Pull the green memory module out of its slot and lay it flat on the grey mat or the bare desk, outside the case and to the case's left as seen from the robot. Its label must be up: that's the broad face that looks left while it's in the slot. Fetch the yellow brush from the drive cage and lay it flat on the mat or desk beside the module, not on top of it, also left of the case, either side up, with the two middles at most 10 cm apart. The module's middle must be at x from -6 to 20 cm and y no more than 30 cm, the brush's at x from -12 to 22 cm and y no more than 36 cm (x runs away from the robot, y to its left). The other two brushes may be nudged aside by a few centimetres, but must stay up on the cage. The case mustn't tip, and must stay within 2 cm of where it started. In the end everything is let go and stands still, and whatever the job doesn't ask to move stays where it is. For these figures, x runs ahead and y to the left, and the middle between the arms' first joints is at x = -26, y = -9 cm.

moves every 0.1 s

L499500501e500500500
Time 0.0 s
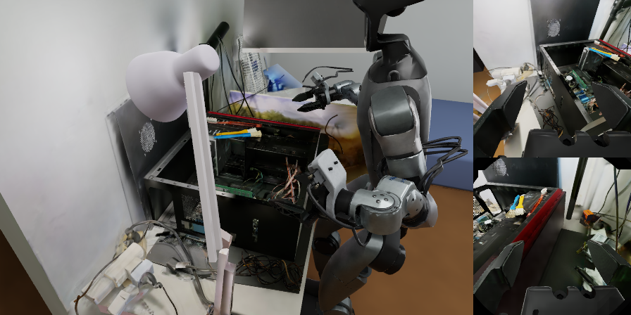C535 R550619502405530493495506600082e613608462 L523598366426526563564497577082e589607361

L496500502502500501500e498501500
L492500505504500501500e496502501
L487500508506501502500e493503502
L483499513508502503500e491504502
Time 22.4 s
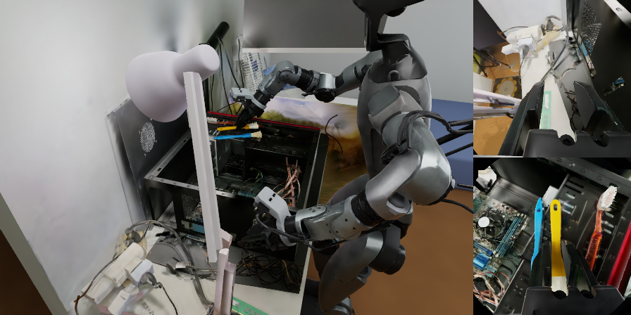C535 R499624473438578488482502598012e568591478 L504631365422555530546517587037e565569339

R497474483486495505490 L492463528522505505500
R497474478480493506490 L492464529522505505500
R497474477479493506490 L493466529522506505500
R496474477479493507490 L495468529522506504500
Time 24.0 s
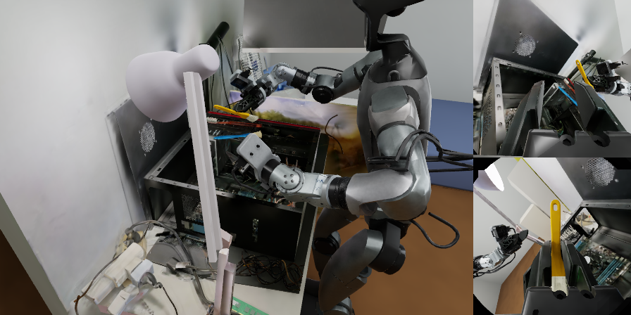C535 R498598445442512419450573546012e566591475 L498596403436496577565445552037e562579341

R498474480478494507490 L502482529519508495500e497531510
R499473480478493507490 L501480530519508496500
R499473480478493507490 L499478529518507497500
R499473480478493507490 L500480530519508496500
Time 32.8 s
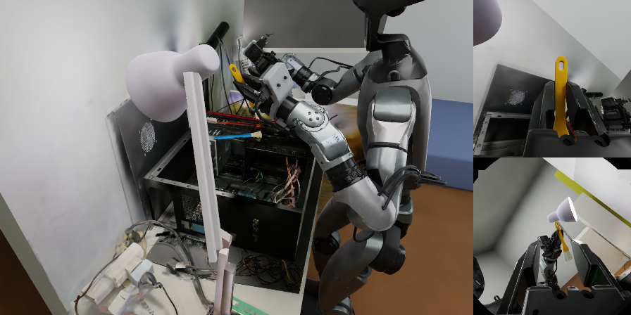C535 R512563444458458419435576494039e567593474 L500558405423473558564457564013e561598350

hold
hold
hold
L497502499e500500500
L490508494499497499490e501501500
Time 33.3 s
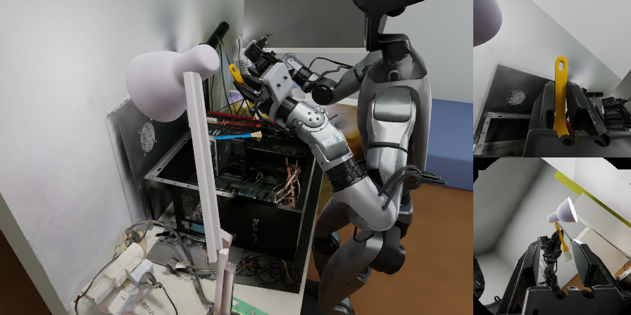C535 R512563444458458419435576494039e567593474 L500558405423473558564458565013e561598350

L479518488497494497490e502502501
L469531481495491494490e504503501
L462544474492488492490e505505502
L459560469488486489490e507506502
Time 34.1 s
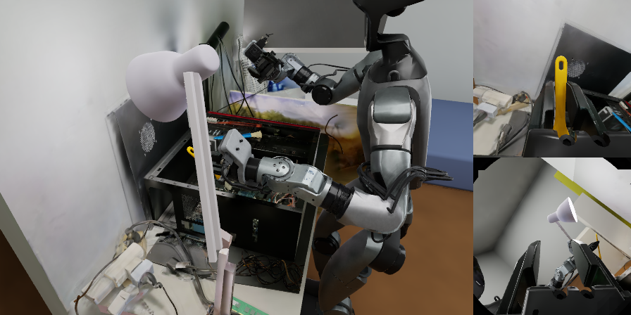C535 R512563444458458419435576494039e567593474 L479600384408511538534470589013e565601351

L502615457474495475490e509506504
L518617457474498473490e510506504
L533614458475501471490e510506504
L545606460477503471490e510505503
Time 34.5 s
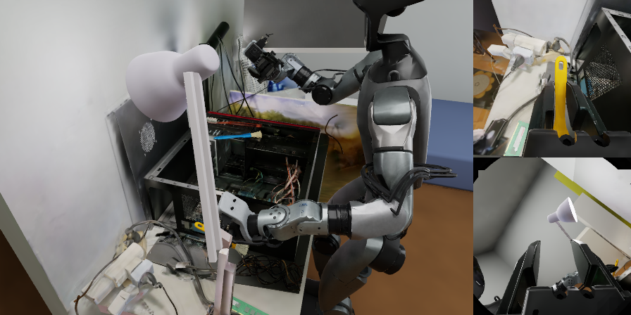C535 R512563444458458419435576494039e567593474 L484635371415545528525486596013e568602352

L553594464480505471490e508504503
L556580468483506473490e508503503
L553564474487505476490e506503503
L545547480490504481490e505502502
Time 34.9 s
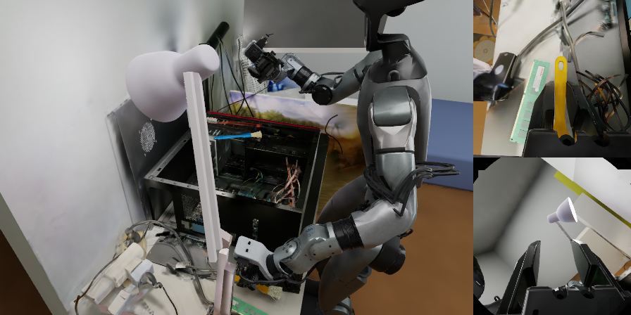C535 R512563444458458419435576494039e567593474 L504665358438576519528499596013e571603353

L531530488494503488490e504502501
L516515496497502494490e502501501
L507507500
L503503502
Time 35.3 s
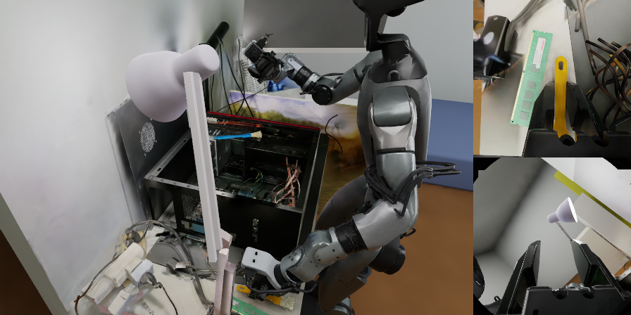C535 R512563444458458419435576494039e567593474 L509670355444581517530501595013e571604353

L503502502
L502501502
L502501502
L501501503
L500500502
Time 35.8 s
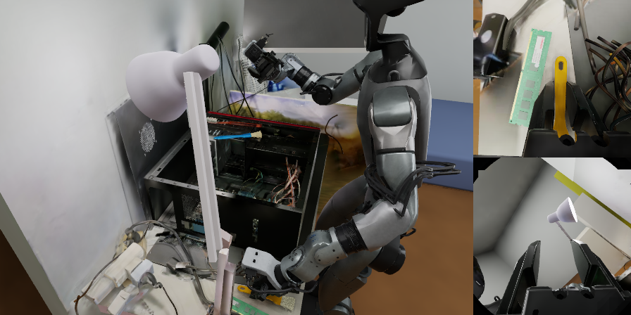C535 R512563444458458419435576494039e567593474 L509670356445581517530501595013e571604353

hold
hold
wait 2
L500500500500500500514
L500500500500500500511
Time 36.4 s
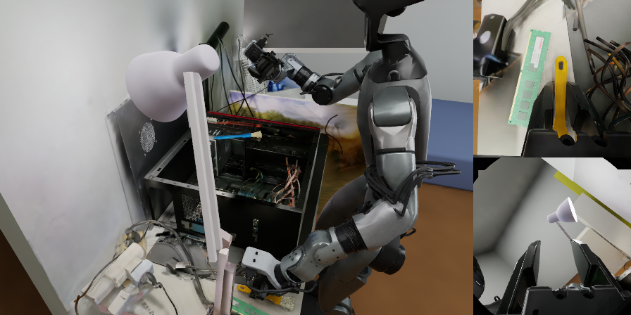C535 R512563444458458419435576494039e567593474 L509670356444581517531501595018e571604353

L500500500500500500508
hold
hold
hold
L500491500
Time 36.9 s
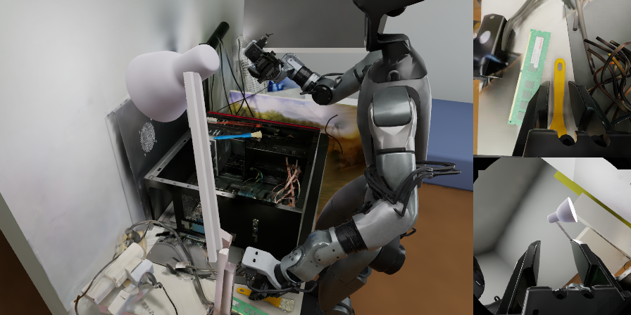C535 R512563444458458419435576494039e567593474 L510670356445581517531501595023e572603352

L501482499
L504463497501499500522
L506450496501499501522
L508440498501500501513
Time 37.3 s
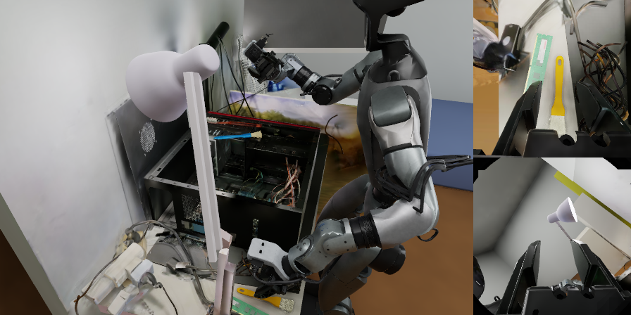C535 R512563444458458419435576494039e567593474 L513659354446583517531501595043e577598347

L507436500
L502455501
L498476502502499503500
L496492500
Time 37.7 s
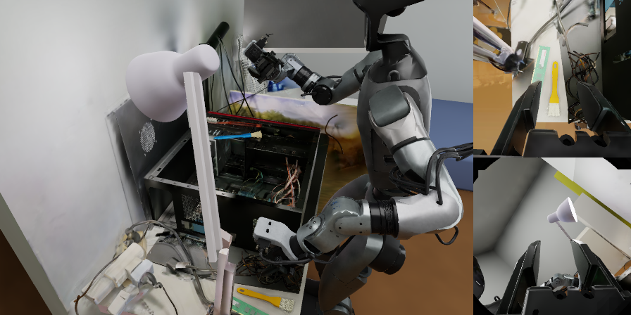C535 R512563444458458419435576494039e567593474 L515646355445582518531500595044e582591343

L498497498
L499498497
L499498497
L499499498
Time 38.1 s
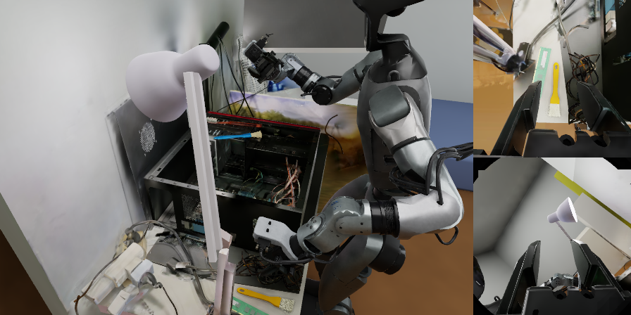C535 R512563444458458419435576494039e567593474 L515645354444581518531500595044e582591343

hold
hold
hold
hold
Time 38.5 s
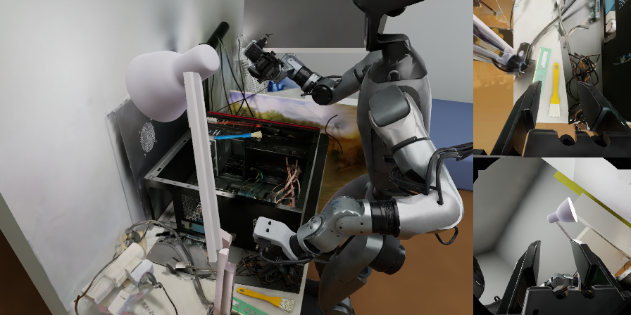C535 R512563444458458419435576494039e567593474 L515645354444581518530500595044e582591343

hold
hold
hold
hold
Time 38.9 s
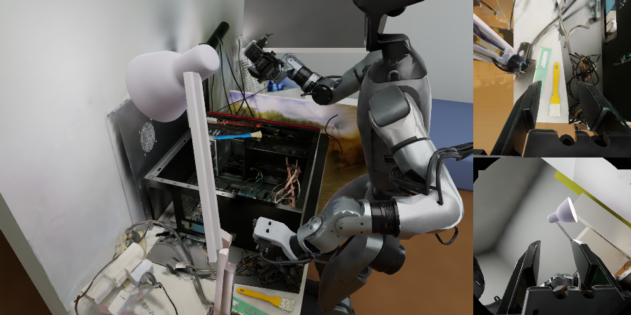C535 R512563444458458419435576494039e567593474 L515645354444581518530500595044e582591343

hold
hold
hold
hold
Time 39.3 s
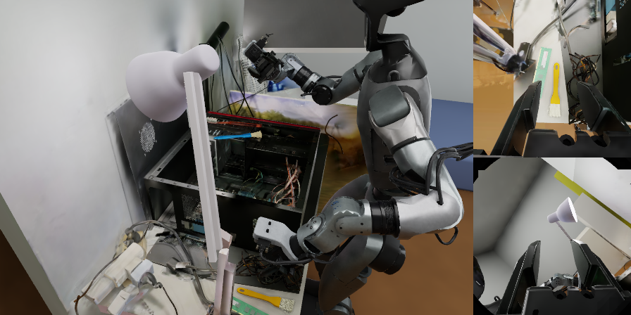C535 R512563444458458419435576494039e567593474 L515645354444581518530500595044e582591343

done
